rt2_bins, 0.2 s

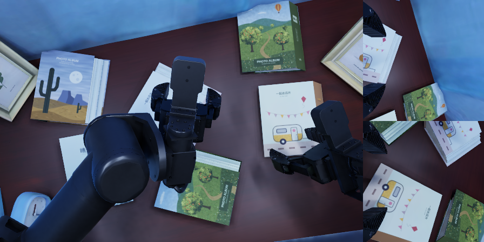R 215 -216 90, 41 21 -89, 27 -96 -10, 87. L 360 -16 187, 57 -22 -79, -37 -93 0, 77. Camera 166 45 950, 18 -4 -98, -24 -97 0

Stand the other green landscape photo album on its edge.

0 121 143 130 121 111 146 54 128 128 128 128 128 128 65
